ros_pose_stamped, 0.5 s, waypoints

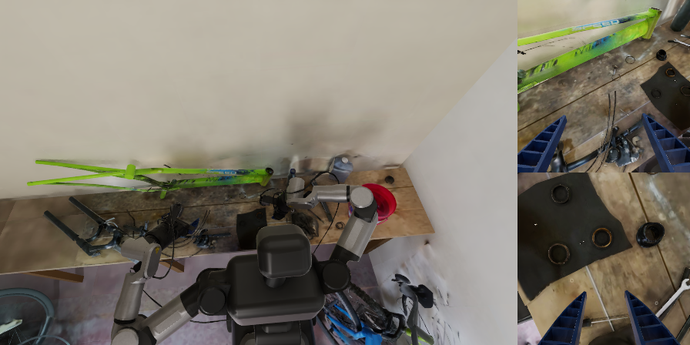R 354 -61 93, 11 28 -95, 93 -36 0, 45. L 311 341 266, 66 -37 -66, -49 -87 -1, 89. Camera -99 45 1293, 51 -3 -86, -9 -100 -2
right_pose: {position: {x: 0.3539, y: -0.0607, z: 0.0933}, orientation: {x: -0.816, y: -0.558, z: -0.126, w: 0.087}}
right_gripper: {position: 0.0451}
left_pose: {position: {x: 0.3107, y: 0.3409, z: 0.2656}, orientation: {x: 0.879, y: -0.235, z: 0.403, w: 0.100}}
left_gripper: {position: 0.0886}

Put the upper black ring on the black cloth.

right_pose: {position: {x: 0.3292, y: -0.1318, z: 0.1274}, orientation: {x: -0.816, y: -0.558, z: -0.127, w: 0.087}}
right_gripper: {position: 0.0454}
left_pose: {position: {x: 0.3896, y: 0.2475, z: 0.1833}, orientation: {x: 0.882, y: -0.325, z: 0.324, w: 0.107}}
left_gripper: {position: 0.0681}
